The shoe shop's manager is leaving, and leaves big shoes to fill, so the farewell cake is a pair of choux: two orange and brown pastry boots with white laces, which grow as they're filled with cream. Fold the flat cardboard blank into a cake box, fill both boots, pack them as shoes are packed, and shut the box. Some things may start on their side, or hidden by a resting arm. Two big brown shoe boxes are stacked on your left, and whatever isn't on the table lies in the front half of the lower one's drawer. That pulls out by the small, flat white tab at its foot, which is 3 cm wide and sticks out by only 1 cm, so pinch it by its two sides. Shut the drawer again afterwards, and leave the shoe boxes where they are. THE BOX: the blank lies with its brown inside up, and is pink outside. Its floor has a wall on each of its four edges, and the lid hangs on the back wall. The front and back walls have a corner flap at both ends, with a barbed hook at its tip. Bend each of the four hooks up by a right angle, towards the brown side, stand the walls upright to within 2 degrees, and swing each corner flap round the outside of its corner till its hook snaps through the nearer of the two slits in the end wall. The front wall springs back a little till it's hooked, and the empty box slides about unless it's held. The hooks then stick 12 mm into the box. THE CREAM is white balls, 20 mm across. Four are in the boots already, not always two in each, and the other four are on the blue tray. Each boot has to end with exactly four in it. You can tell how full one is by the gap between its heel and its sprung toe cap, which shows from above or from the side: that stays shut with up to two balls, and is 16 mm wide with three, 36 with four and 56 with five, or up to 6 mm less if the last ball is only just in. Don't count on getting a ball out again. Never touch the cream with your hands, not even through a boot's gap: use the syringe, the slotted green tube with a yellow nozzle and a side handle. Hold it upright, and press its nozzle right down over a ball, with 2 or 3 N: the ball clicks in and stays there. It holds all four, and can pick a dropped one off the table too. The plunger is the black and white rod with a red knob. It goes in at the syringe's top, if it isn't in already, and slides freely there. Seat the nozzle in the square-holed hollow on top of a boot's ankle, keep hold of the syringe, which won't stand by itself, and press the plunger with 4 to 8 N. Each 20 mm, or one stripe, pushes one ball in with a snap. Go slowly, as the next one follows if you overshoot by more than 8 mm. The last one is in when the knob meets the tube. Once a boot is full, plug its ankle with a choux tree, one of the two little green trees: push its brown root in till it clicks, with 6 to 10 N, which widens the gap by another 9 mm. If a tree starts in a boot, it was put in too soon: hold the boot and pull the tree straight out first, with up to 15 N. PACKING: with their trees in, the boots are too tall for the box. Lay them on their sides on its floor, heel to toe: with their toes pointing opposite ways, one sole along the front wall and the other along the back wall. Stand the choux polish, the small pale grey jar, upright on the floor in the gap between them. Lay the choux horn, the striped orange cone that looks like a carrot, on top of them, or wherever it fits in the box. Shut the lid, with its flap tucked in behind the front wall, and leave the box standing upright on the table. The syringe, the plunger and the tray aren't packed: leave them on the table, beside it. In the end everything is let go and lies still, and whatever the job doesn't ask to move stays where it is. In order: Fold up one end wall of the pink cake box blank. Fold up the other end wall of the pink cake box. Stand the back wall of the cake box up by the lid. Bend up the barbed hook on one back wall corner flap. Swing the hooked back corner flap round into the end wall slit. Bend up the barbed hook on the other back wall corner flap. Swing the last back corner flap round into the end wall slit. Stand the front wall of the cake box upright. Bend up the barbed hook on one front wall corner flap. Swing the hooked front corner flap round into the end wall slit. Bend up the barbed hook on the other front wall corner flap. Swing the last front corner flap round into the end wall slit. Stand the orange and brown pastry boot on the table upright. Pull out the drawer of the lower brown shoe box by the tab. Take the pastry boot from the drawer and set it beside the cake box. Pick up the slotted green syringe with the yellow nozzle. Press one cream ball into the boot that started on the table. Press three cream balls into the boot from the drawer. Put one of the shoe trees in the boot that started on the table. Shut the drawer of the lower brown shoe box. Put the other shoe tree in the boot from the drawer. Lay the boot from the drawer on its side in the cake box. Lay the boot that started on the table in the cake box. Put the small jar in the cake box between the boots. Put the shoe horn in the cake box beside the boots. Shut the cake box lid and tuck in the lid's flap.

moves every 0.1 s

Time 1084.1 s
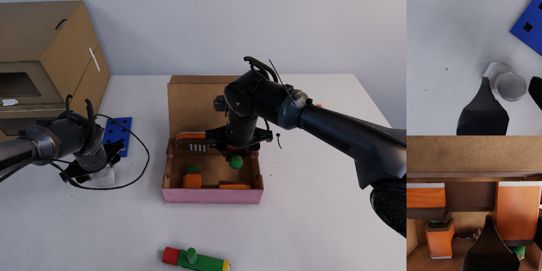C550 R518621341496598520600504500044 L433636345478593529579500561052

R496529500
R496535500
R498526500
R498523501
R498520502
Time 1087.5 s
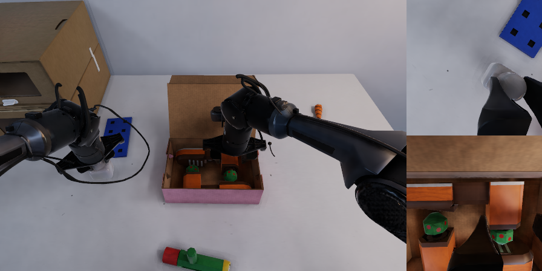C550 R517628342494598520600506501057 L435628346479592532583500555031

R512465499502501500500 L524479498504514499490
R519468506505502501500 L526479499504515499490
R522471510506502501500 L525481499504515499490
R527473515507502501500 L526481499504515499490
R531476518508502500500 L526480499505516499490
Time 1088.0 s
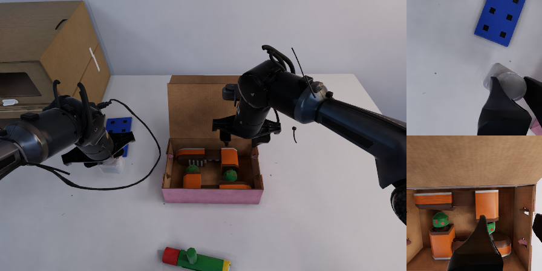C550 R523614345491596527600510498057 L445622345486591539593499537031

R533477520509502500500 L527479500505516498490
R535480523510502500500 L528479501506517498490
R537483524510502500500 L529478501506517498490
R536487523509502499500 L528479501506516498490
R536491524508502498485 L528480501505516498490
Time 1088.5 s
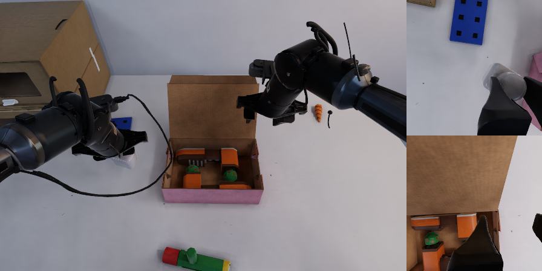C550 R535605354490591540599513496053 L456616345495589545599497515031

R537495525507502498484 L528481501505517498490
R537497525506502497493 L528482501505517498490
R538501525505502497500 L528483500505517498490
R538504525505502497500 L528485500504516498490
R538506527505502497500 L528485500504516498490
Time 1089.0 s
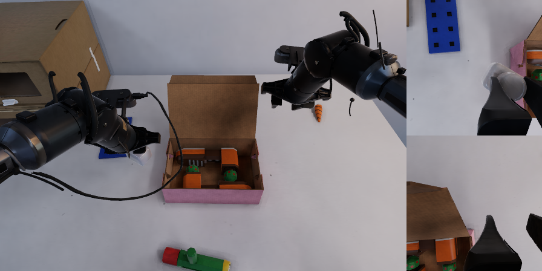C550 R550602364494587549599511493042 L467612344506588548600497492031

R537509528504503497500 L528487500503517498490
R537511528503503497500 L529489500503517498490
R537510528504503498500 L529491500502517499490
R537512528503503498500 L529494500502517499490
R536514528503503498500 L530497500501517500490
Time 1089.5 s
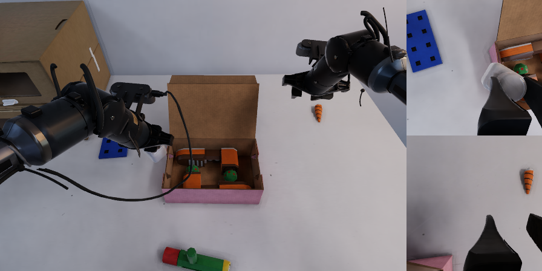C550 R565605375499584554599508489042 L477609343516587547595498470031

R534516527502502498500 L529499500500517500490
R533520526501502498500 L529500500500517500490
R534524525500502498500 L529502499499517500490
R532525523500502498500 L528502498499516500490
R531529522499502498500 L528504497498516501490
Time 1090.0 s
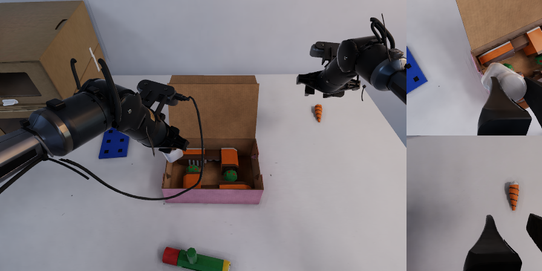C550 R578612384503583555599505486042 L487611342525587542586500449031

R529532521499502499500 L527505496497516501490
R529533521498502499500 L527507496497517502490
R529535520497502499500 L527508496497517502490
R529535520497502499500 L527508495497517502490
R528535518497502499500 L526507495496516501490
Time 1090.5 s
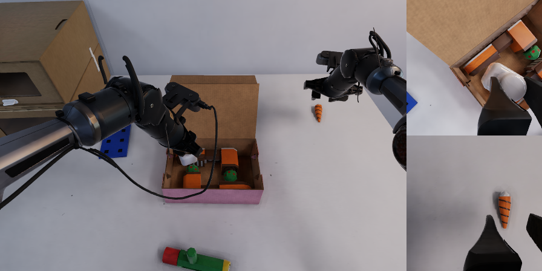C550 R589623393506584553599504483042 L497615341530590533572501431031

R521527512497502499500 L520504495497511500490
R512517505 L522505495497512501490
R506510500 L524506495497514501490
R503507498 L525507495497515501490
R503507498 L518504494497511501490
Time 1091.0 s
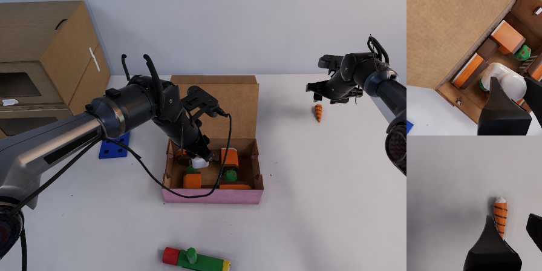C550 R592627396507585552598503482042 L504618339532592524559501419031

R503507498 L515502494497509500490
R503507498 L515501495497508500490
R503507498 L515502495498508500490
R503507498 L515502494498508500490
R503507498 L514502494498507500490
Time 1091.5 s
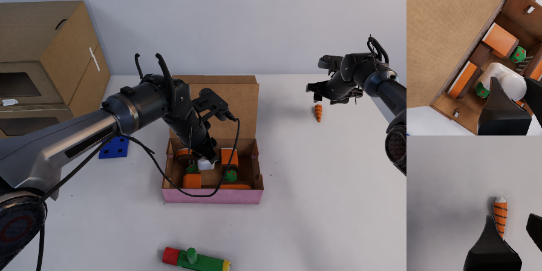C550 R593628395507585552598503482042 L508620339532593519550501414031

R503506498 L513501494498507500490
R502504499 L513501494497507500490
R501503499 L511500494498505499490
R501502499 L509499494498503499490
R501502499 L507498494
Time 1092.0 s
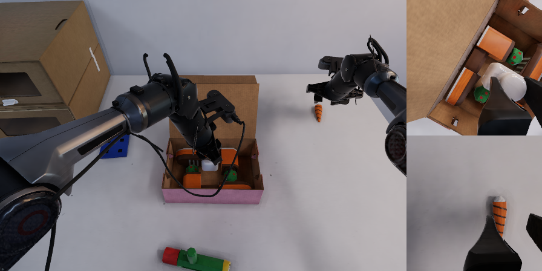C550 R593628395507585551598503482042 L510621338532593517545500411031

R501503499 L506498494
R501502499 L505498494
R501502499 L505498495
R501502499 L505498495
R501502499 L505498495
R501502499 L505498495
R501502499 L505497495
R500502499 L504498495
R500502499 L503498496
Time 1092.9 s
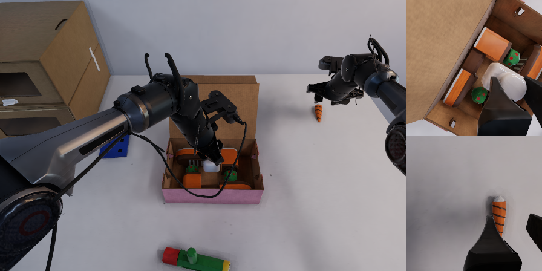C550 R593628395507585551598503482042 L511621337532593516545499410031

R500502499 L502498498
R500502499 L502499498
R500502499 L501499498
R500502499 L501499498
L502499498
L501498498
L501499498
L501499498
L501499498
L501499498
R501511505 L502509498
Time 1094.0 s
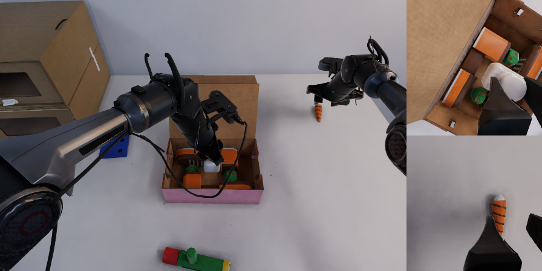C550 R593629395507586551598503482042 L511621337533593515544499410031

R503521509 L502520499
R503519509 L501519500
R503517511 L501521500
R502512513 L501520501
R502509513504500500500 L501520501
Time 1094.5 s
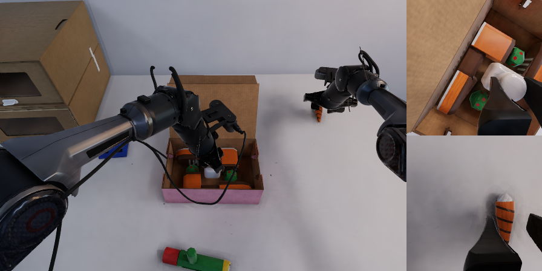C550 R594639397507587549598502482042 L512628337533593515544499410031

R502508512503500500500 L500519501
R502506511 L500516500
R501504510 L500514501
R500502509 L500511501
R500498507 L500511501
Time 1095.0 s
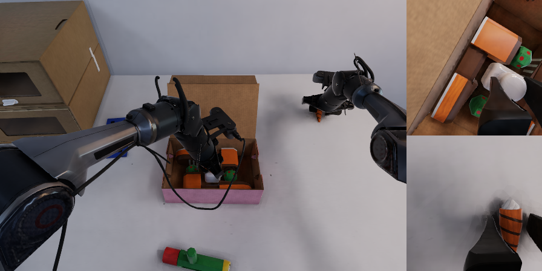C550 R595643399507587549598502481042 L512633337533593515544499410031

R500496505 L499511500
R499495504 L499512500
R499495505 L499510500
R499495505 L499507501
R499495504 L499505501
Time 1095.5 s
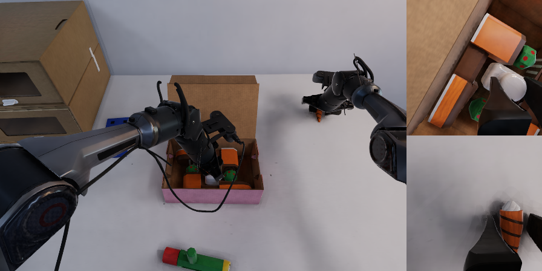C550 R595643400507587550598502481042 L512635337533593515544499410031

R499495504 L499504500
R499495504 L499504500
R500495504 L499504500
R499495504 L498504500
R499495504 L498504500
R499496504 L498504500
R499495504 L498504500
R499495503 L498504500
R500496503 L498504500
R499496503 L498504500
R499496503 L498504500
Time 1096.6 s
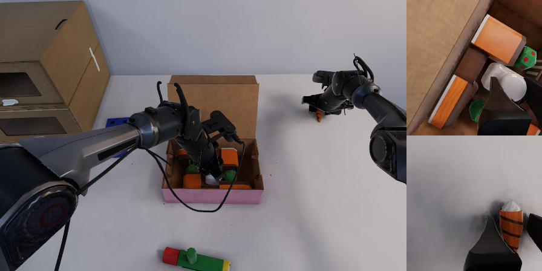C550 R595643400507586550598502481042 L512635337534593515544499410031

R499496503502500500468 L498504500500500500516
R499496503502500500468 L498504499499500500516
R499482502502500500482 L494489497499500500510
R498469500501500500490 L491473496
R490465489502498500490 L489459495
